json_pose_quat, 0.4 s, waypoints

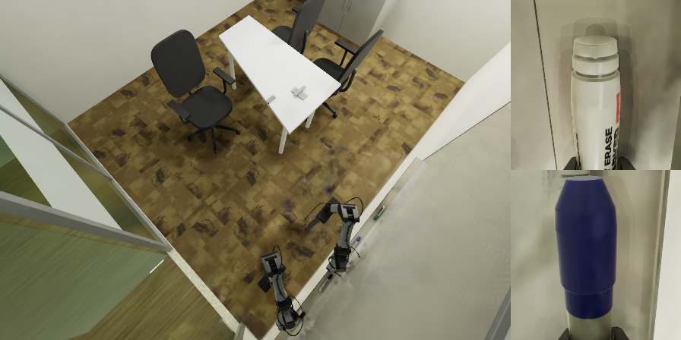R 254 -393 45, 60 0 -80, -80 1 -60, 16. L 274 59 17, 40 -1 -91, -91 2 -40, 16. Camera -92 -374 1735, -27 29 -92, 72 69 0
{"right": {"position": [0.254, -0.393, 0.045], "rotation": [0.225, -0.667, 0.675, -0.224], "gripper": 0.016}, "left": {"position": [0.274, 0.059, 0.017], "rotation": [0.144, -0.684, 0.700, -0.148], "gripper": 0.016}}

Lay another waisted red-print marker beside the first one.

{"right": {"position": [0.259, -0.394, 0.044], "rotation": [0.225, -0.665, 0.673, -0.233], "gripper": 0.011}, "left": {"position": [0.275, 0.059, 0.017], "rotation": [0.144, -0.684, 0.699, -0.148], "gripper": 0.011}}
